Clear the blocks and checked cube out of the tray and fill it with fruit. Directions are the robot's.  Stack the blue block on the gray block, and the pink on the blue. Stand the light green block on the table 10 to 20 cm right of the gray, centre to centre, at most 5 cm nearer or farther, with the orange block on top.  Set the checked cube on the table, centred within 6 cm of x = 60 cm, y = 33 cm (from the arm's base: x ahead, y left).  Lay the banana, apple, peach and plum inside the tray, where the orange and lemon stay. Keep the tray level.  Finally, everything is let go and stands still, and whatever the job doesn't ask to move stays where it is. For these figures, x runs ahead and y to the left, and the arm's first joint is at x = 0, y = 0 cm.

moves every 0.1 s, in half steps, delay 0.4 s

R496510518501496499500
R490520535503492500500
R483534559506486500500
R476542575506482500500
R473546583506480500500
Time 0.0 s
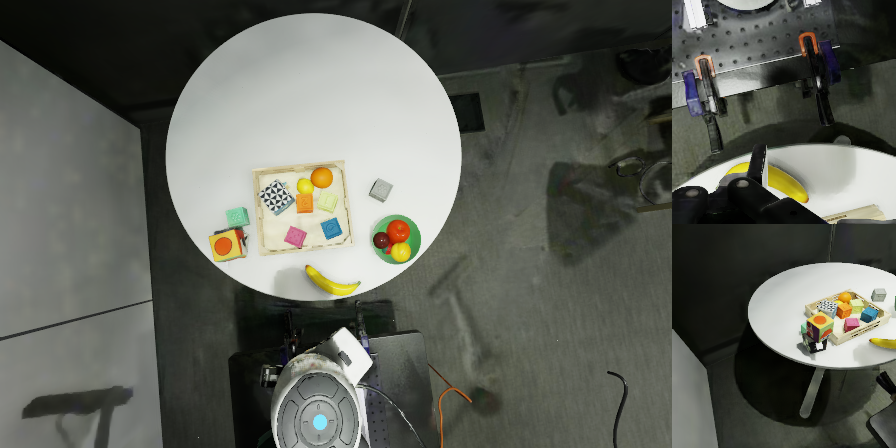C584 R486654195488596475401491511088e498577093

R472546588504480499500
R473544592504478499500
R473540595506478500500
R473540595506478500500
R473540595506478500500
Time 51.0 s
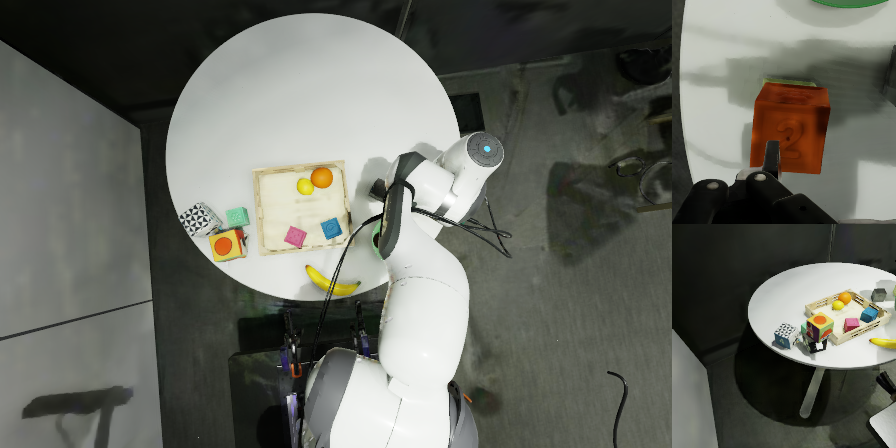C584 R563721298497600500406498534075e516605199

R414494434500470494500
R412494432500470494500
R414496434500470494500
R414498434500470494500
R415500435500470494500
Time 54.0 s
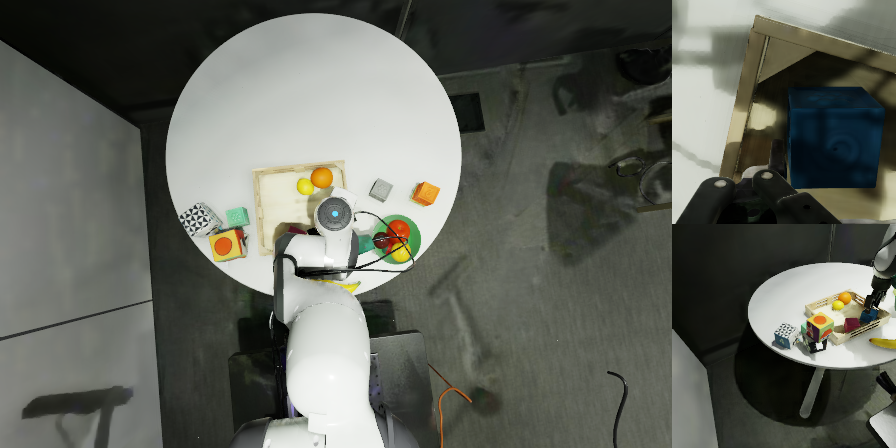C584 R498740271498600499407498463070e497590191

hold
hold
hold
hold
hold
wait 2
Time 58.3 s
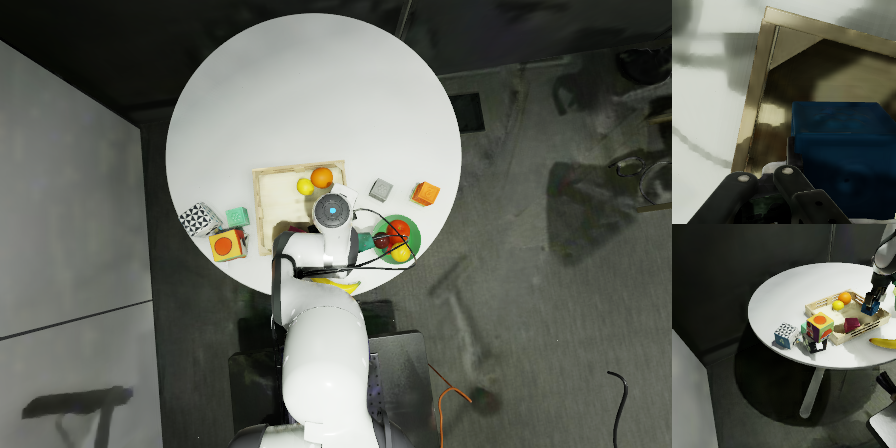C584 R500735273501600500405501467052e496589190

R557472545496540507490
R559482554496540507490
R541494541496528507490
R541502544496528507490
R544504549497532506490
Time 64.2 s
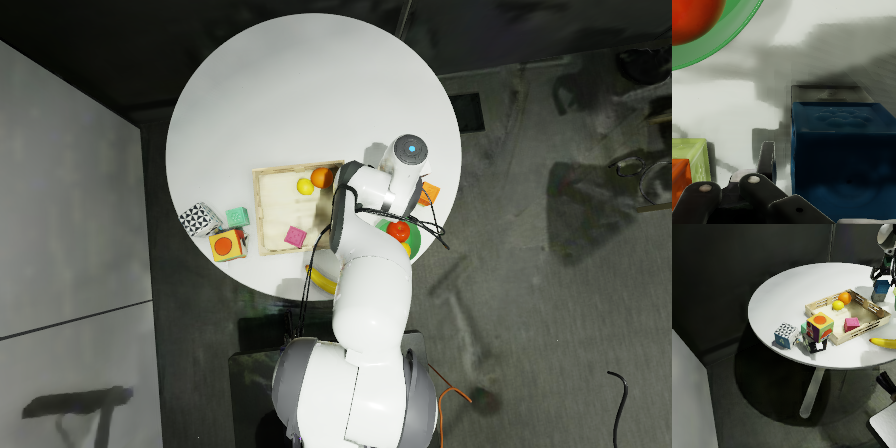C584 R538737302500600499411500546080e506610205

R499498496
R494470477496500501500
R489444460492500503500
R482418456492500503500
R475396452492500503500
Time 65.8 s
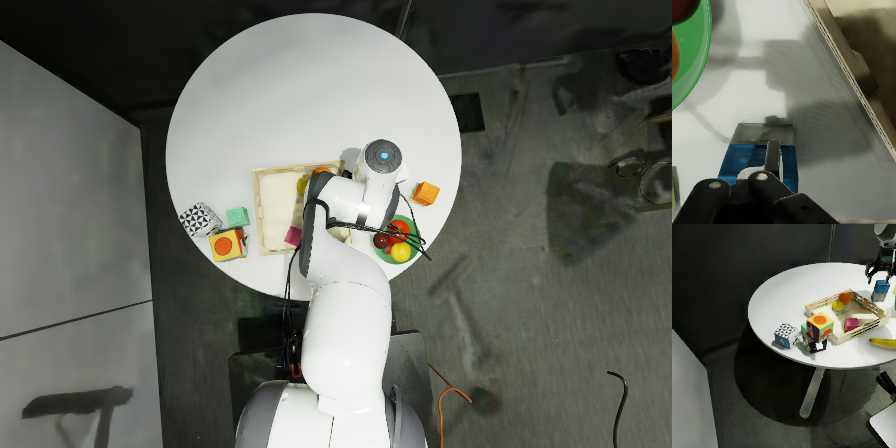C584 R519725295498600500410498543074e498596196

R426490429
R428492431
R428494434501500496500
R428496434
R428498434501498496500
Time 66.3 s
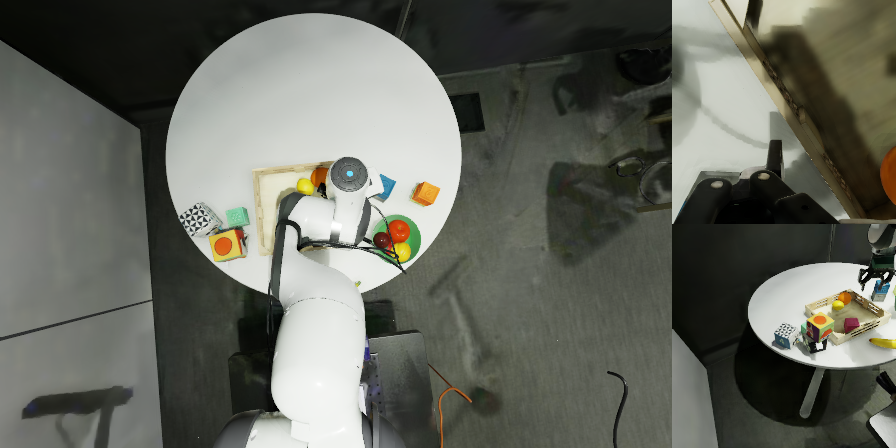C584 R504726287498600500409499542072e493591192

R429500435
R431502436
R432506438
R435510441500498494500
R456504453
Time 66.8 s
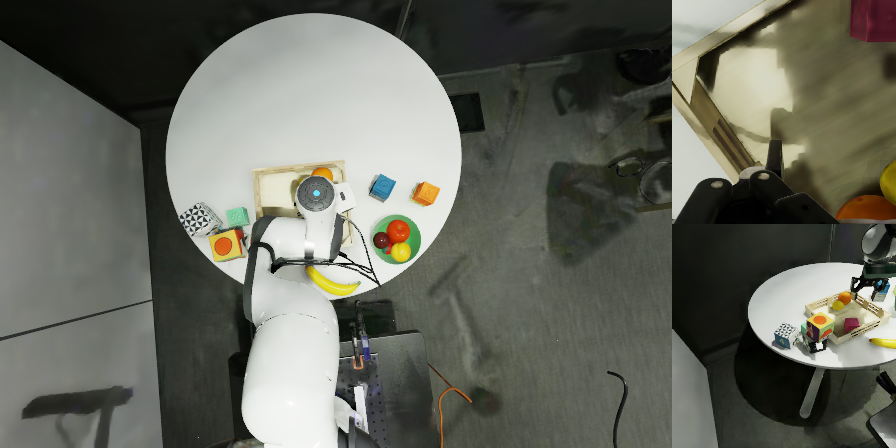C584 R488728278498600500409498541072e488587188

R465510462
R475514469
R477518472
R484516476
R492520483
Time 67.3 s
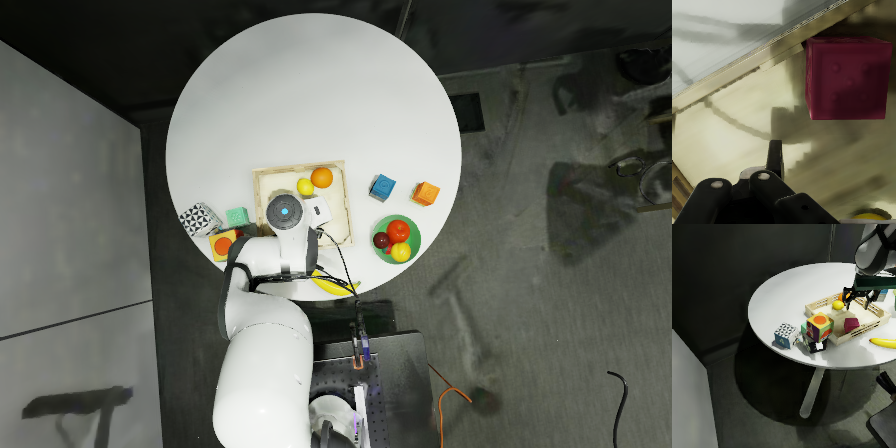C584 R475732271499600499408499539072e483586186

R499522490
R503524494
R504524496
R503522497
R501522499
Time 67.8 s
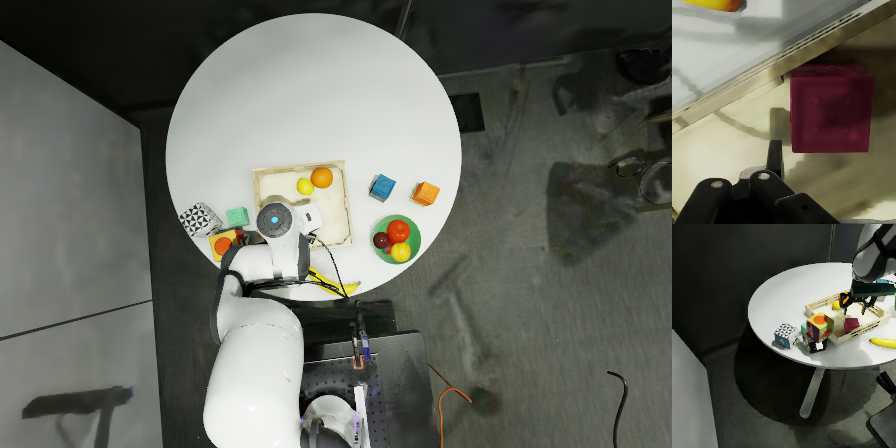C584 R470735268499600500408499539072e481587186

R500520500
R500514503
R500508503
R499504504
hold
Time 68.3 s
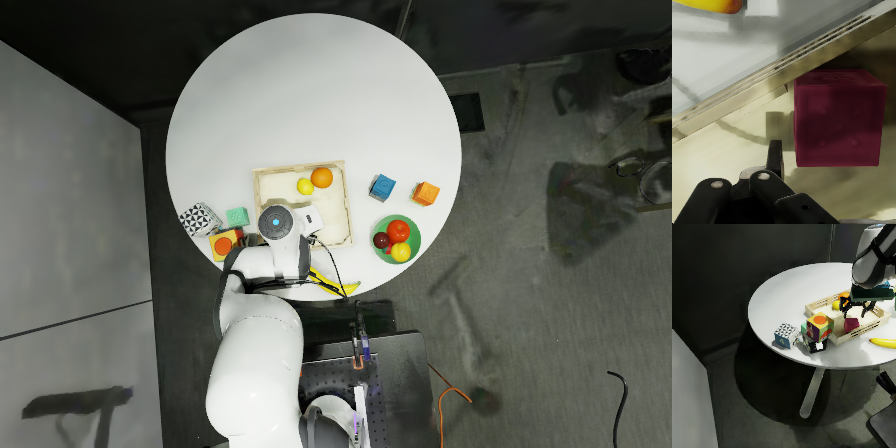C584 R471739267499600500408499539072e481589188

hold
hold
hold
hold
hold
hold
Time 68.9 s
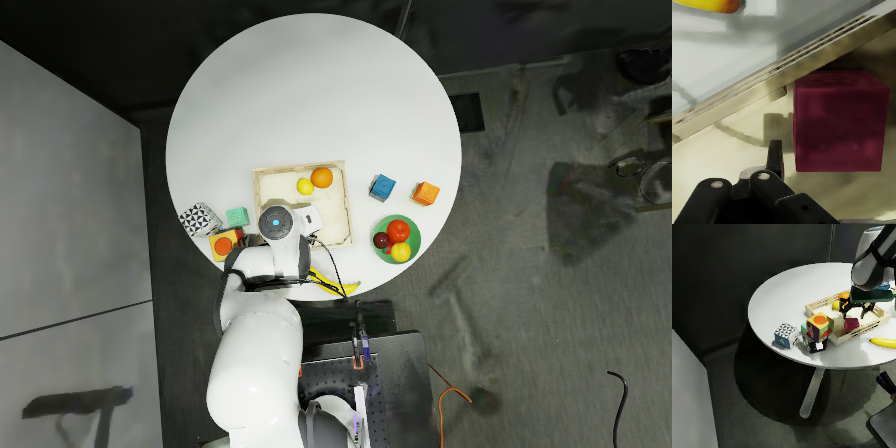C584 R471741267499600500408499539072e480590189

hold
hold
hold
hold
R503512500500496500500
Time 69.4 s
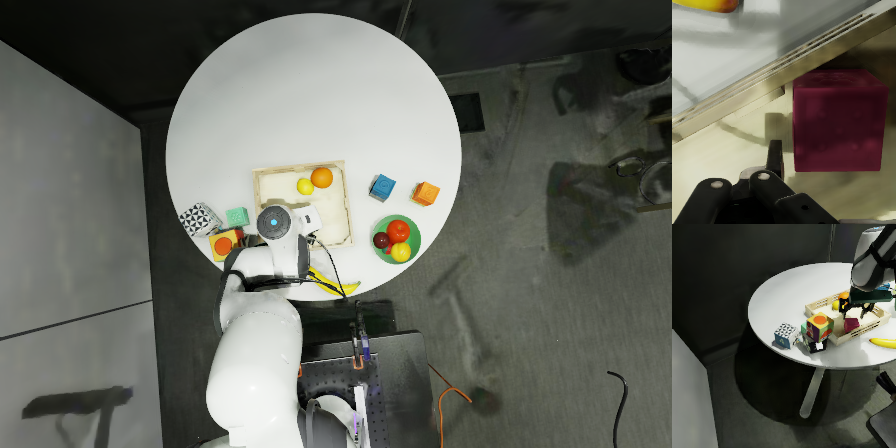C584 R470741267500600500408500540072e480590189

R503524503501494501500
R503536503501494501500
R501544504
R500540503
R499532504
R499520504501496501460
R499508504501496501460
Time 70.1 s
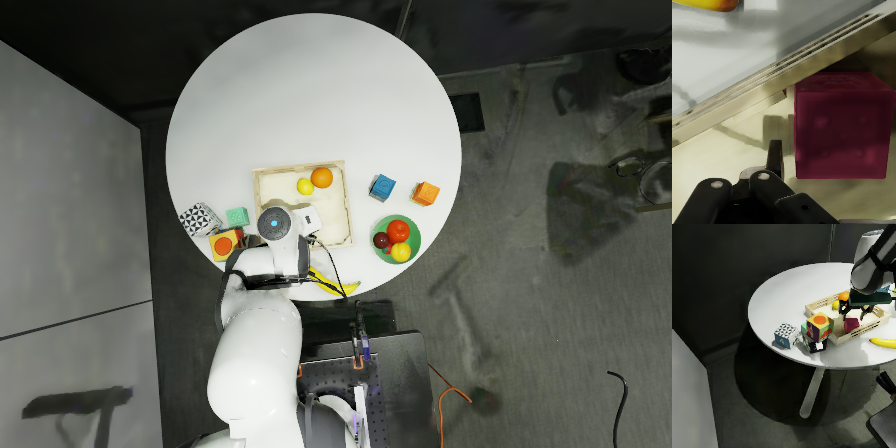C584 R471744267501600500408501539072e480592190

R499502504500496503460
R499498504500496503460
R499500501500496503460
R500500500500496503460
R500500500500496503460
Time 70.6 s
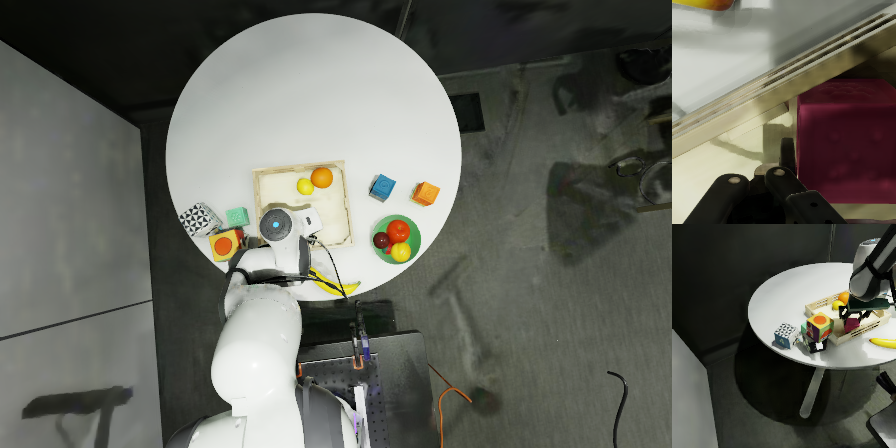C584 R471749267501600500408501538056e479595193

hold
hold
hold
hold
R499472490496500501490
R497446480492500500490
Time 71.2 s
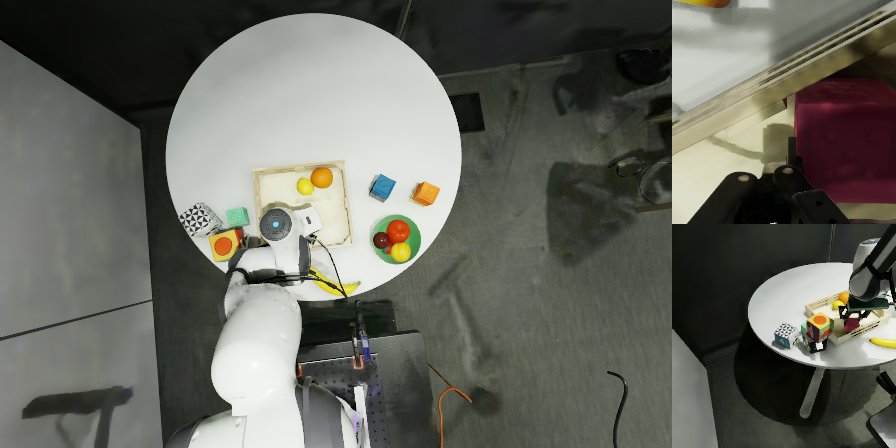C584 R471749268501600501408501538052e479595193

R499406479492500500490
R499370479493500499490
R504352482494496500490
R511350477496492499490
R535380482496478499490
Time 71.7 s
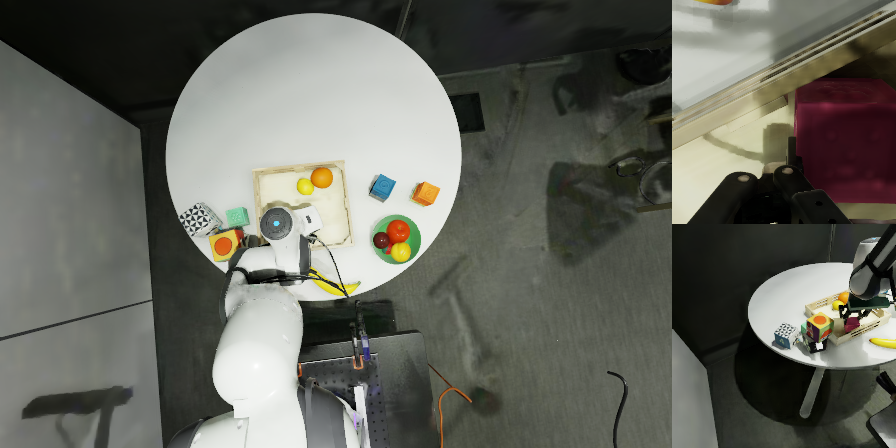C584 R471747268501600500407501537052e480593192

R557410489494466497490
R576438497494458497490
R585454506494454497490
R585460514493452499490
R578462521494450500490
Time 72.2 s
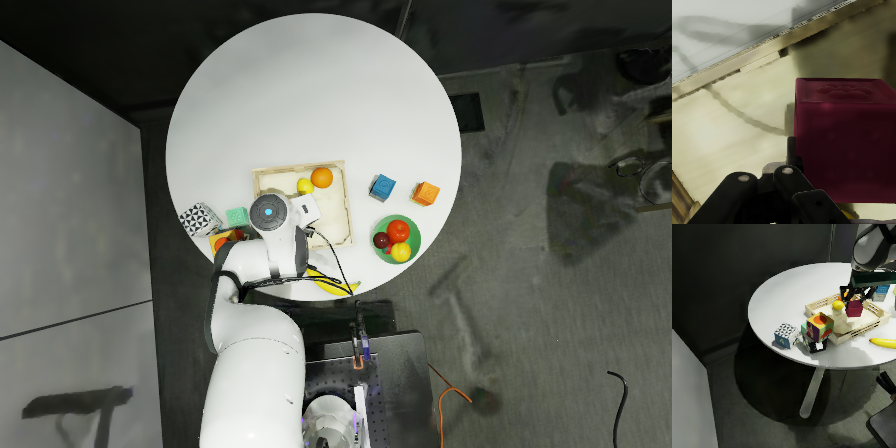C584 R470726270499600500405499532052e483584182

R574462525494450500490
R571464528494450500490
R571468531494450500490
R571474534494450500490
R572480535494450500490
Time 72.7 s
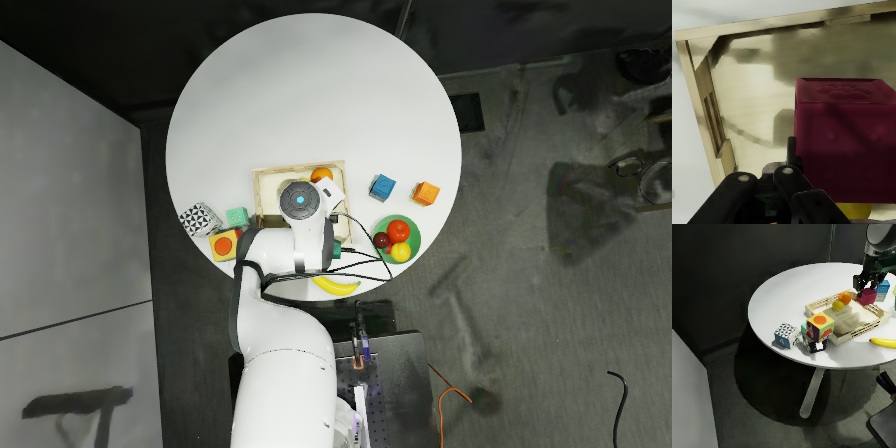C584 R487717275500600500400500501052e489581180

R572484538494450500490
R574486542496450499490
R575488547496450499490
R576492548496450499490
R576494551497450500490
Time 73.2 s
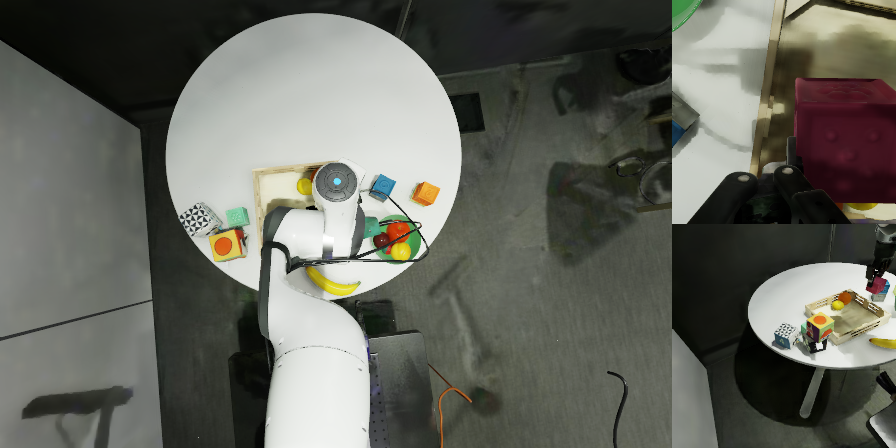C584 R501712282499600500405499469052e495582182

R552498535496464499490
R552500535496466499490
R555500538496462499490
R540498531496470499490
R551500534496466499490
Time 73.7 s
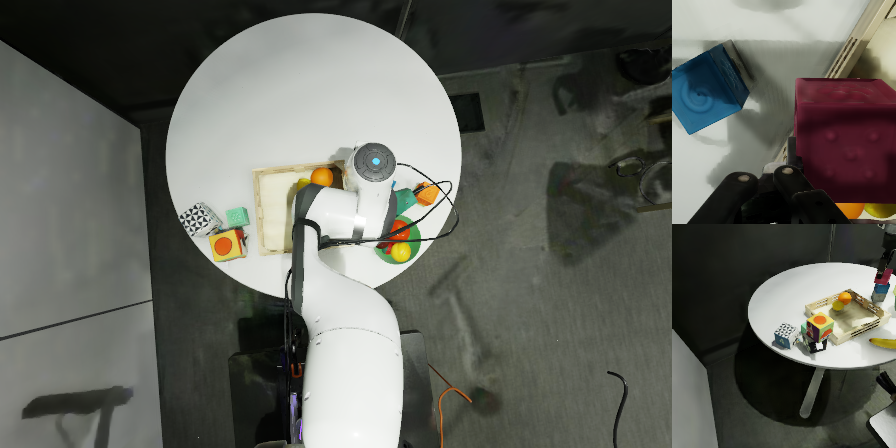C584 R517710290500600501419500441052e501586186

R555502535496462499490
R542500528494470500490
R540510528494470500490
R534516525494470500490
R531520525496470499490
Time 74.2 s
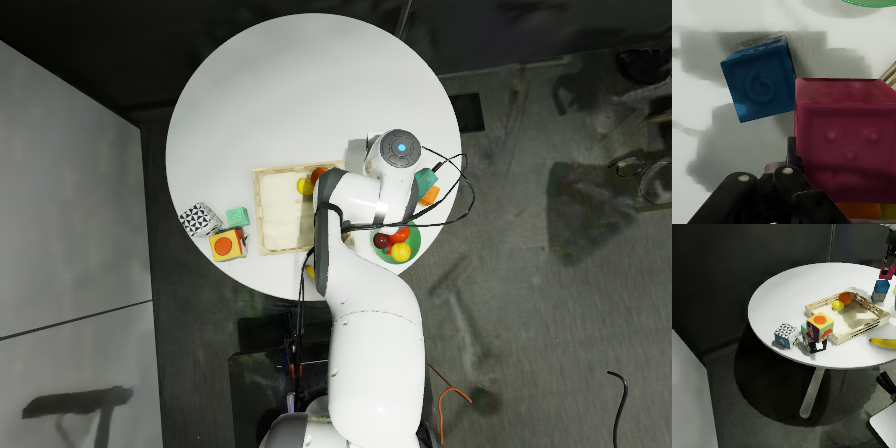C584 R527710297500600502434502425052e506591191

R523518520496478499490
R511520514494486500490
R503520508494492500490
R497518506494496500490
R496516504
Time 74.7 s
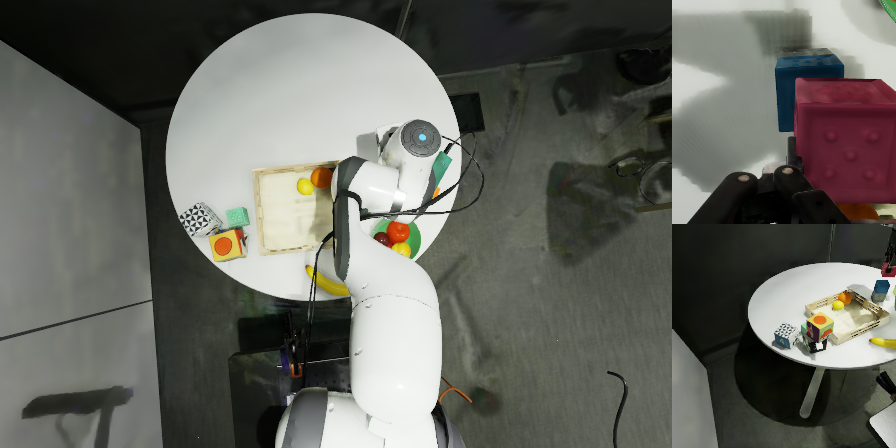C584 R535713302500600502450502414052e510596195

R497516503
R497514503
R499516501
R497510503
R497504503
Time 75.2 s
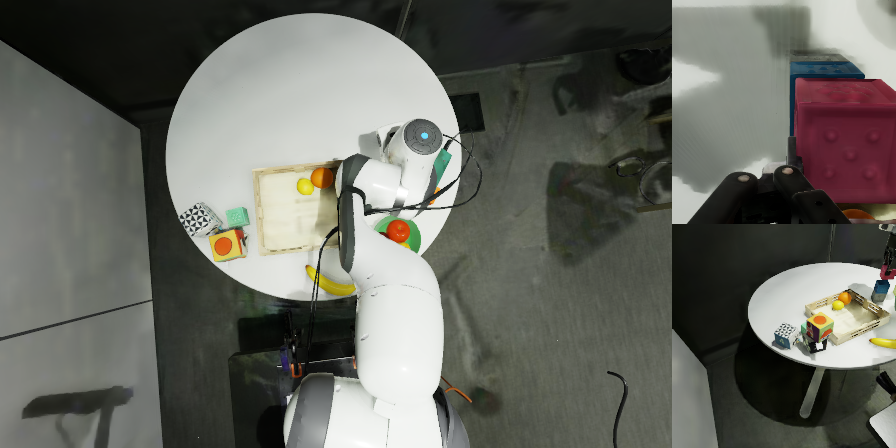C584 R537717303499600502453501412052e512600197

R499500504
R499498504
R497496503
R499498501
hold
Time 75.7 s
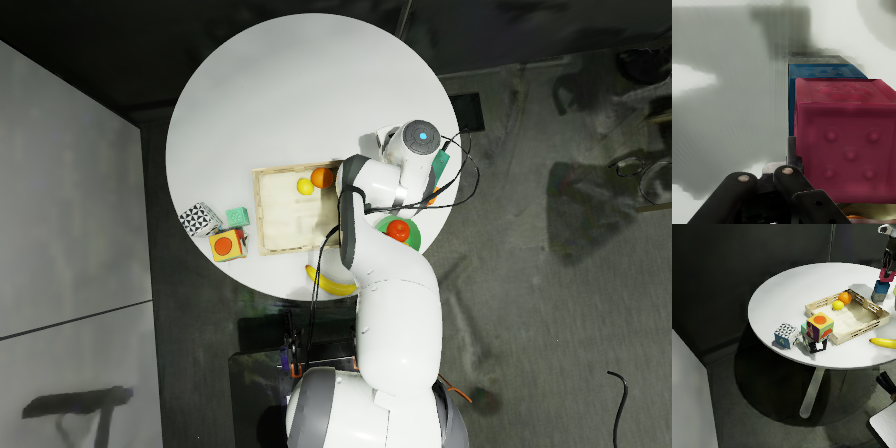C584 R536720303499600501453500412052e512601198

hold
hold
hold
hold
hold
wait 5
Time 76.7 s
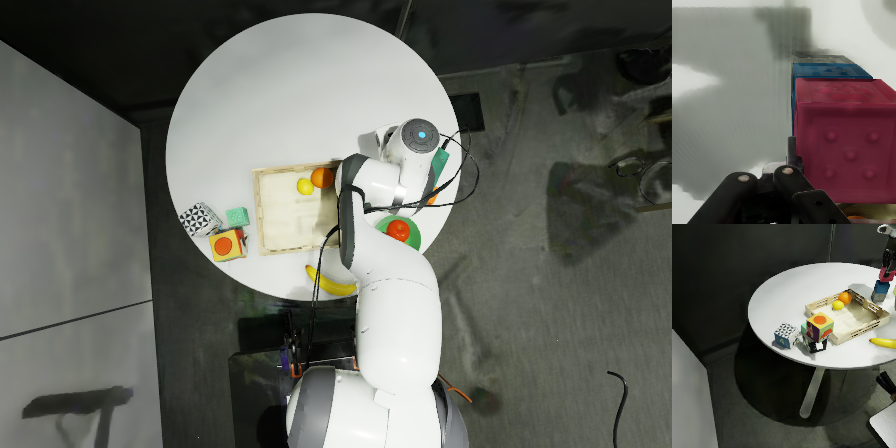C584 R537719304500600501454500411052e512601199

hold
R501508507501500499490
R503516514
R503524514
R501528513
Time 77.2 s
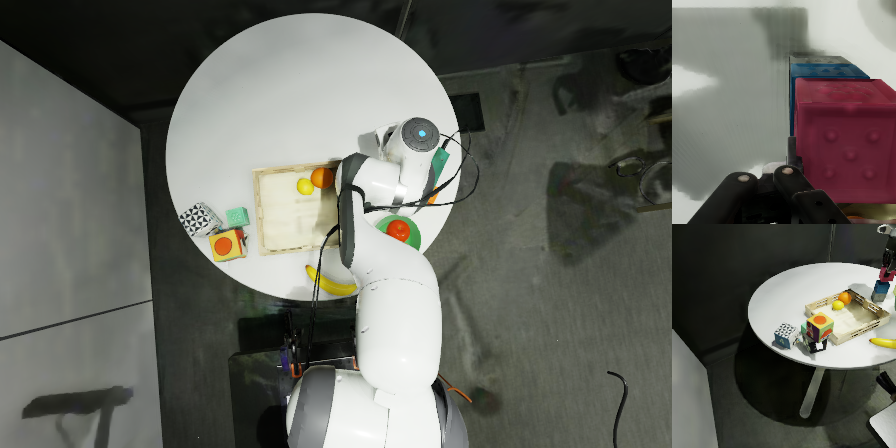C584 R536719304500600500454500411052e512602199

R501524510
R501520510
R501510510504500499526
R500506508506500497526
R500504508506500497526
R500504508506500497519
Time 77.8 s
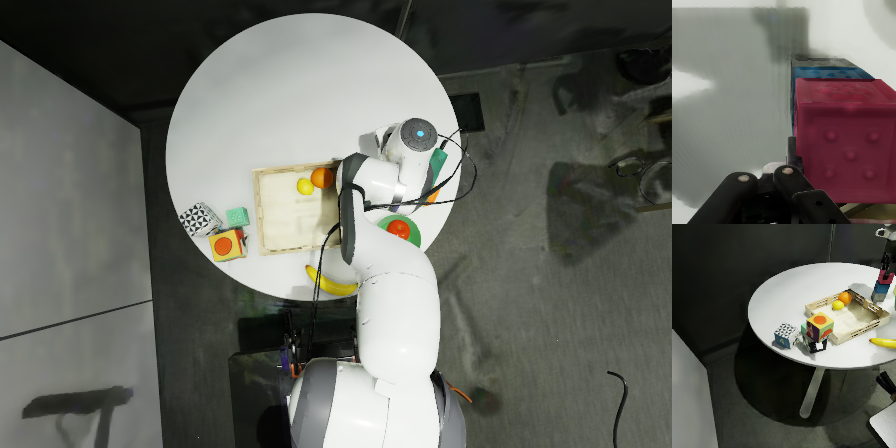C584 R537723304500600499454499411052e513604200

R500504508506500500510
R500504508
R501504507
R500504508
R500504508
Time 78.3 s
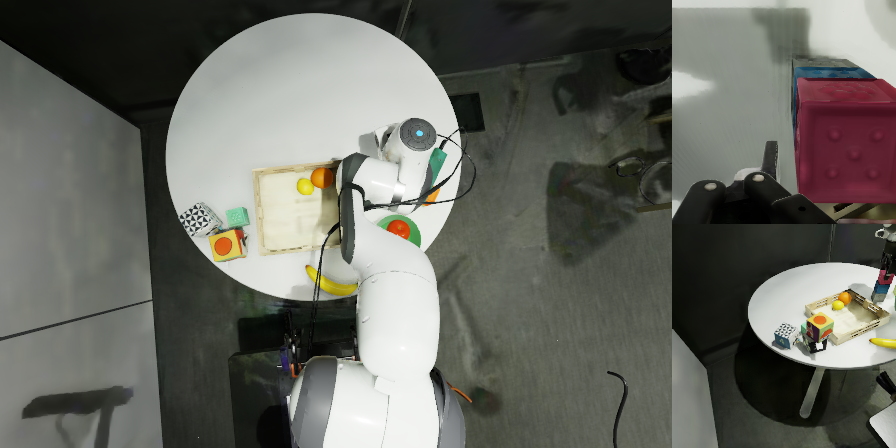C584 R537724304500600499454499411077e513605201

R501504507
R501504507
R501504507
R500504508
R497476492500500500500
R491448472496500501500
R489416463
R484392456
R475406438
R463432421499500501500
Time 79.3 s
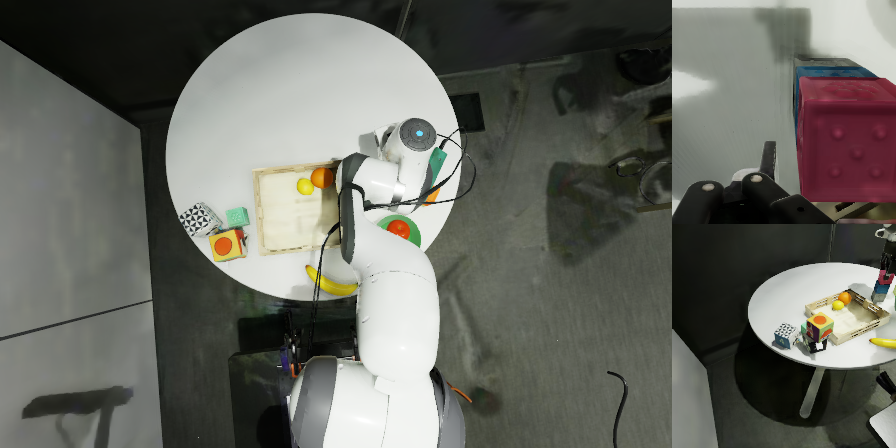C584 R537723305500600499454499411078e513604200

R455464404500502500492
R452486395501502501492
R453496397504502499491
R453500397506500500500
R452500395506500500494
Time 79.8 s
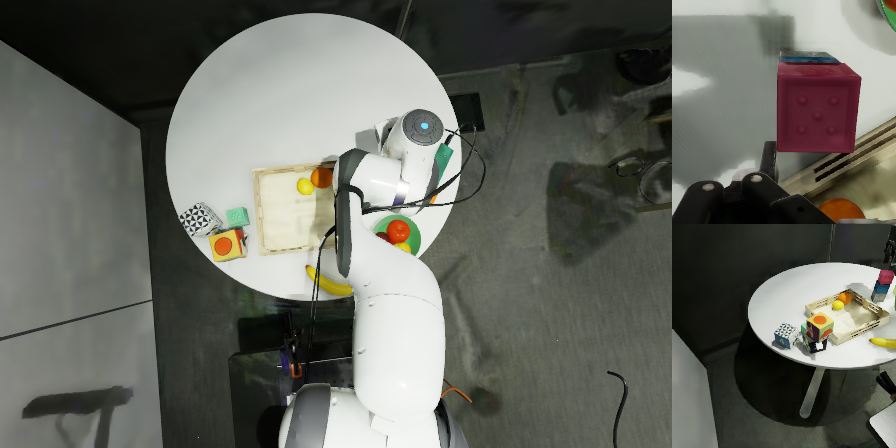C584 R534709300500600498455498411077e511596194

R452500393
R450500391
R450500391
R450500391506504500500
R450502391506504500500
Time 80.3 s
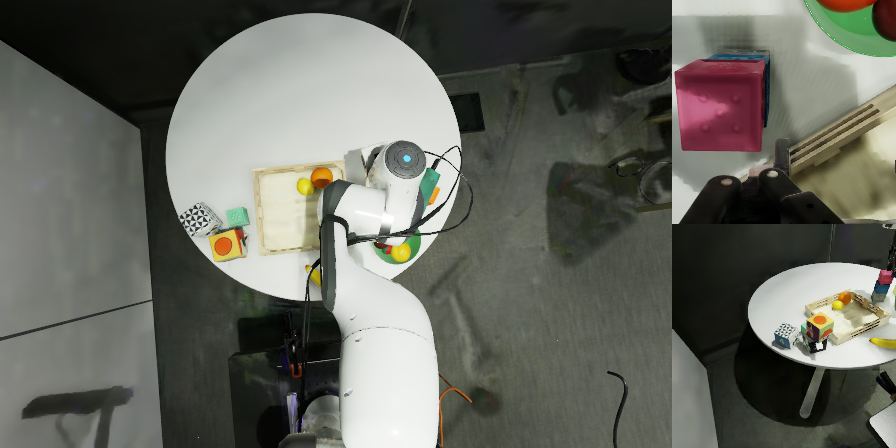C584 R527711286500600498455498411064e507586185

R450504391506504500500
R452504393506502500500
R452506393506502500500
R453508394506504500500
R455508395507504501500
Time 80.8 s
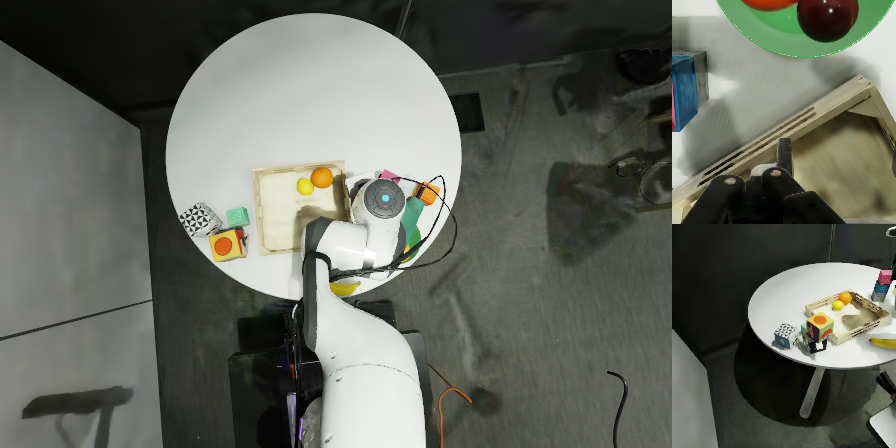C584 R519713270500600498455498411063e504579176

R455510398507504501500
R455512398506504503500
R455514398506504503500
R455516401507504501500
R456516402506504500500
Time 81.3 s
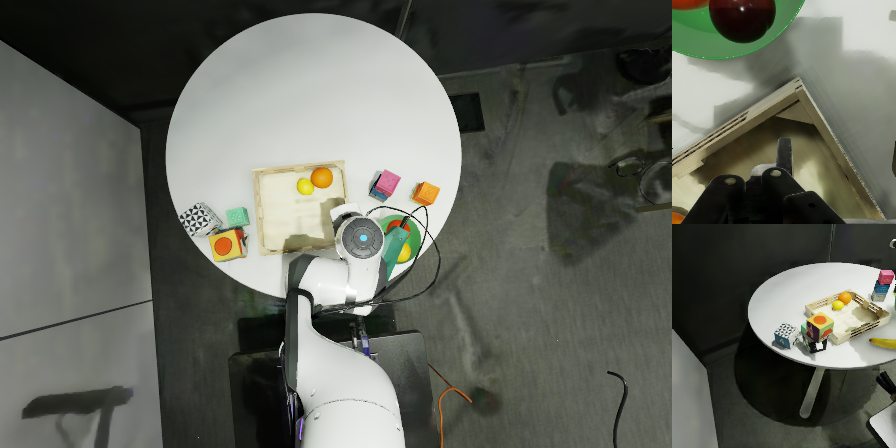C584 R511717254501600498456498410063e500574168

R458520404506504500500
R459522408506504500500
R473514431507504501500
R477518441507504501500
R483520452507504501500
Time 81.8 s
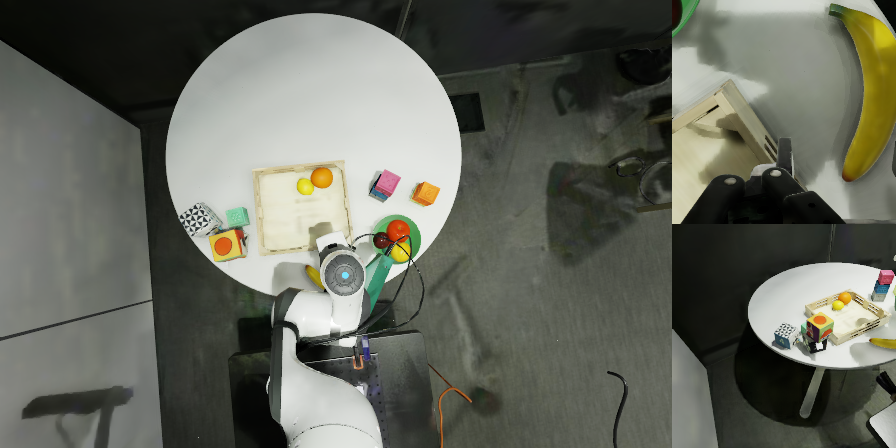C584 R503723239500600497456498410063e497572163

R483522455506504500500
R486518463506504500500
R490522476
R494524486
R497526492
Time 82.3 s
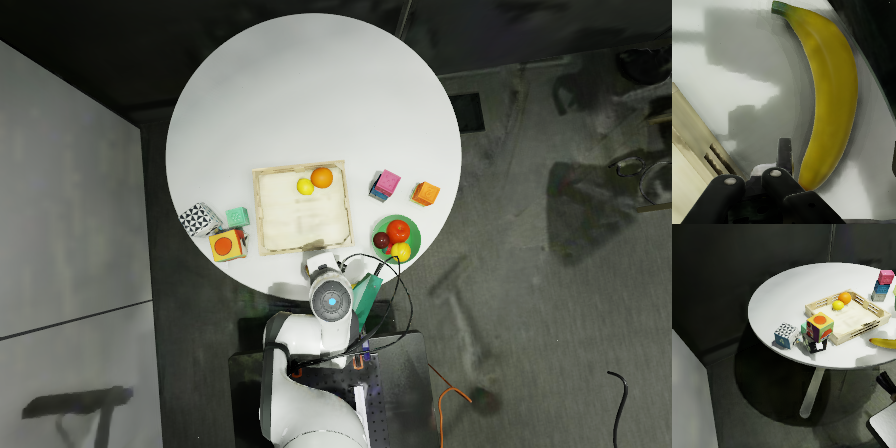C584 R498728228500600498456498410063e496571161

R500526494
R501524496
R503522497
R504522499
R504516501
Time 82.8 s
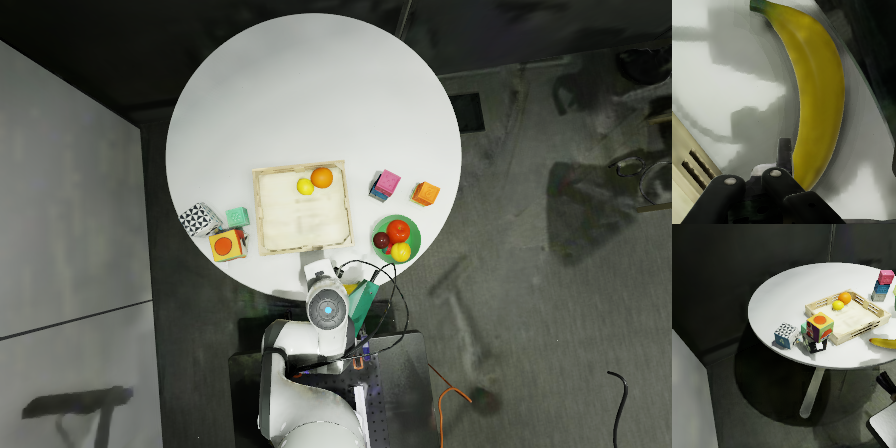C584 R496732226500600499455499411063e496572163

R504512501
R504506501
R504504501
R506502500
R506502500
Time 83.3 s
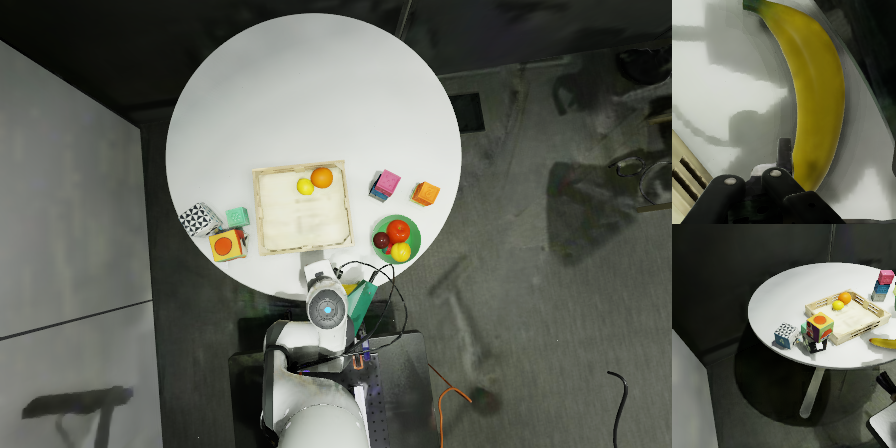C584 R495735225500600499455499411063e496574167

R506500500
R506500500
R506500500
R506500500
R504502499
R504502496
R503502494
R503502494
R503500494
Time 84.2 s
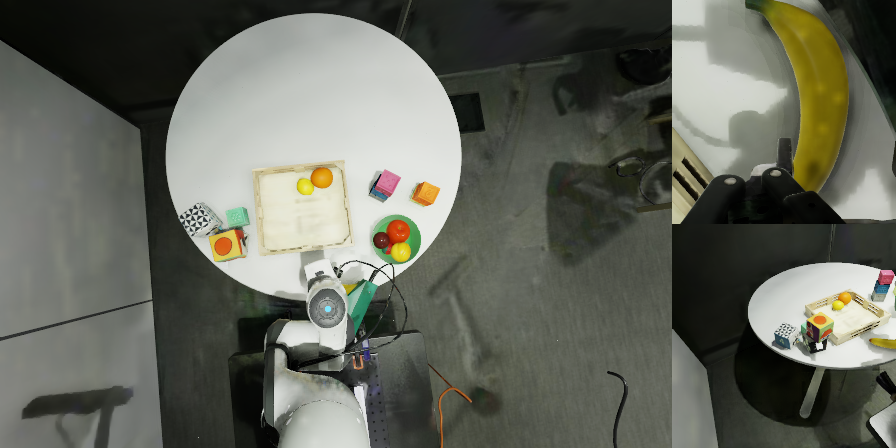C584 R496736226500600499455499411063e496574168

R501500493
R500500494
R500500494
R501500493
R503500494
R503500494
R503500494
R501500493
R501500493
R501500493
R501500493
R501516499
R500530506503504500500
R499548504
R499560504
R499568504
R499568507
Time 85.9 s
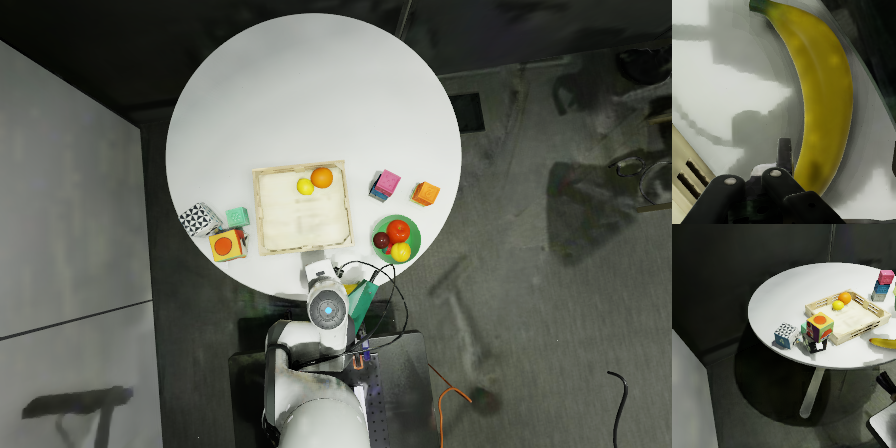C584 R496737226500600501454501411063e496575170

R500564511
R500558511
R501544513
R500534511
R500522511
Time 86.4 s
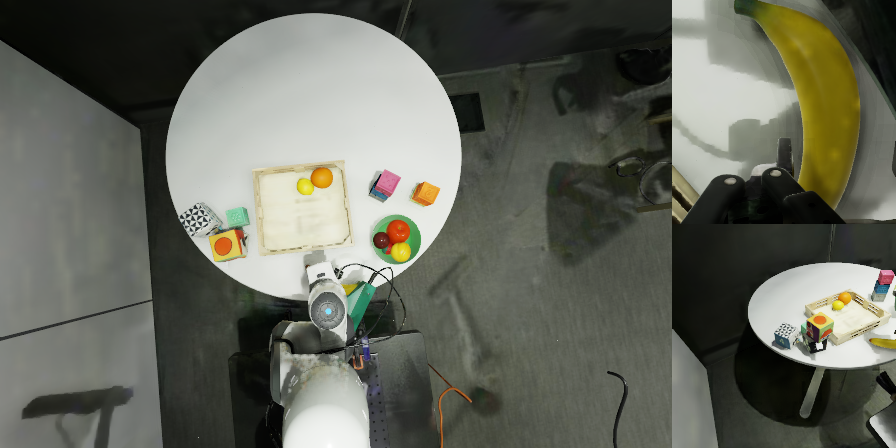C584 R496746225500600502453501412063e497580179

R500514511
R500508511500500500460
R500504508500500500460
R500504508500500500460
R500502508500500500460
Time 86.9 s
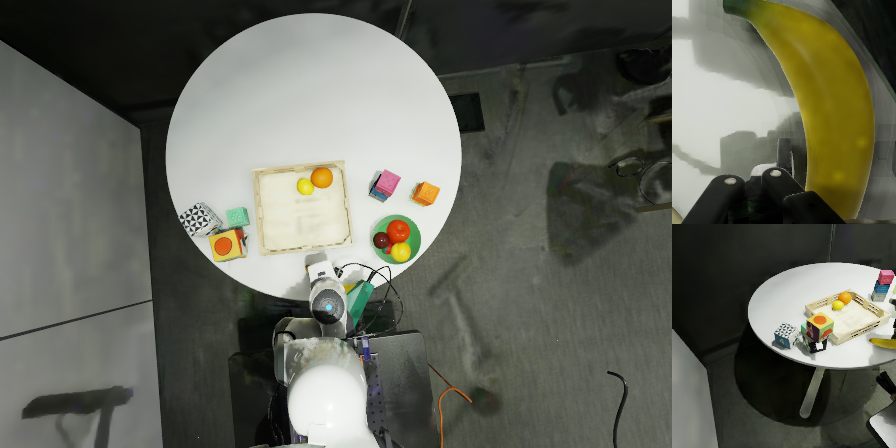C584 R496753225500600501453501412063e497586187

R500502508500500500460
R500504506499500499464
R500504506499500499464
R500504506500500500464
R500504506
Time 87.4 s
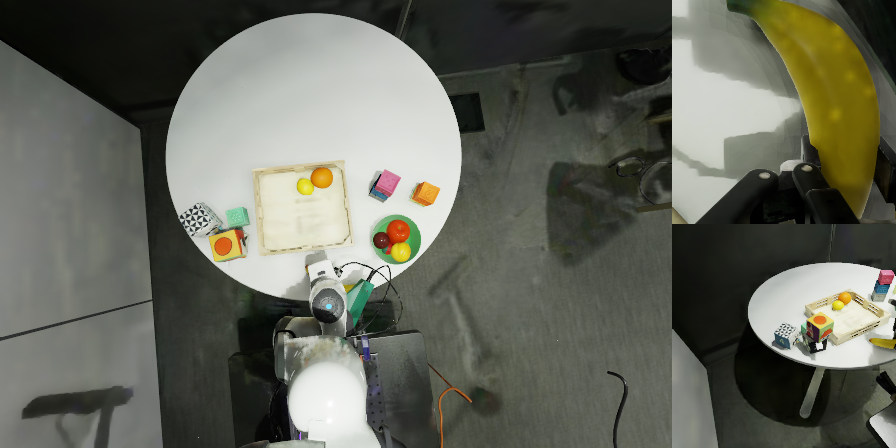C584 R496753226500600501453501412036e497587187

R500504506
R500504506
R500504506
R500478494496502501490
R500454483493502501490
R500414486493502501490
R499376490494504500490
R492364511496506499490
R487368524496506499490
